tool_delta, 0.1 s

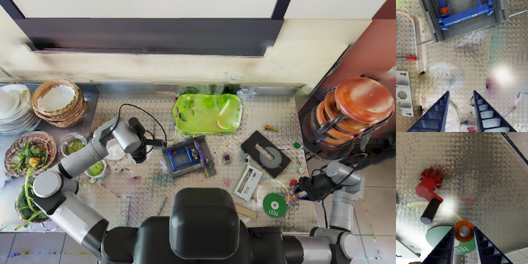R 504 1125 175, -25 97 -7, 66 12 -74, 28. L -229 1002 340, 11 99 8, 7 7 -100, 35. Camera 1171, 2 91 41, 100 -2 0

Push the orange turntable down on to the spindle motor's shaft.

R476452480504498474472 L500500500500500500499
